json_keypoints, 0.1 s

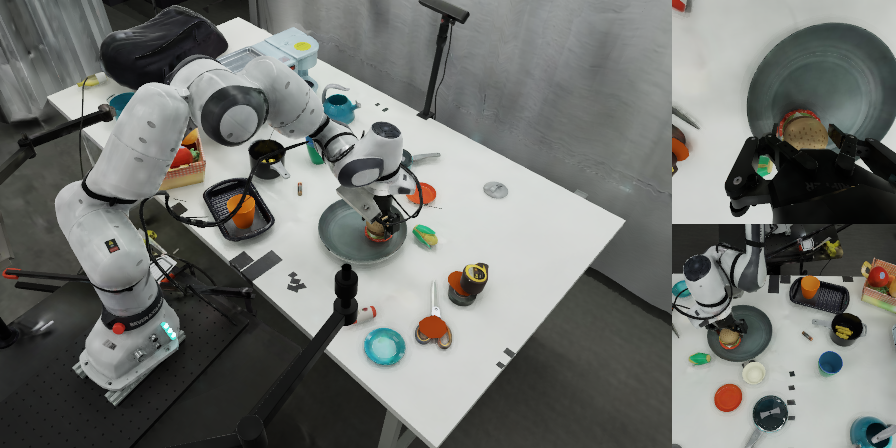R 585 -257 41, 0 2 -100, 27 96 2, 86. Camera -273 -717 1110, 56 39 -74, 57 -82 0
{"arm": {"points": [584.6, -259.1, 161.1, 570.4, -307.7, 40.1, 599.4, -205.8, 42.2]}}

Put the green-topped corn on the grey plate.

{"arm": {"points": [586.1, -258.1, 168.0, 570.9, -309.2, 48.2, 601.2, -207.9, 47.8]}}
